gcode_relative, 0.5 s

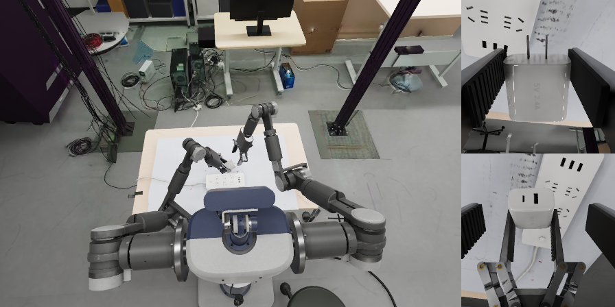R 493 -35 169, -7 25 -97, -97 -26 0, 74. L 485 13 103, 13 -49 -86, 96 26 -1, 48. Camera -159 29 1236, 54 -3 -84, -6 -100 -1

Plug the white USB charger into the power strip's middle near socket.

T1 G91 G1 X-0.3 Y-0.2 Z-0.8 A0.0 B0.0 C-0.3 S74.2
T2 G91 G1 X0.3 Y0.1 Z0.3 A-0.3 B0.0 C-0.1 S3.5
